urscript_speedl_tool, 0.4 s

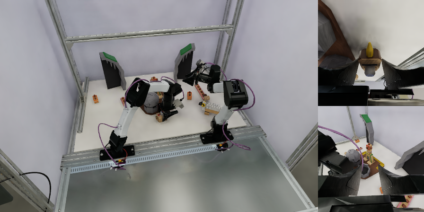R 171 763 1074, -92 -4 39, 39 -1 92, 49. L 18 967 923, 0 100 -1, 35 -1 -94, 72. Camera 999, 0 69 73, 100 0 0

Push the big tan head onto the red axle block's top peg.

speedl(in_tool([0.000, 0.000, 0.000, 0.00, 0.00, 0.00]), a=5) # right
rq_move(103) # right
speedl(in_tool([0.016, -0.021, -0.132, 0.10, 0.14, -0.08]), a=5) # left
rq_move(162) # left
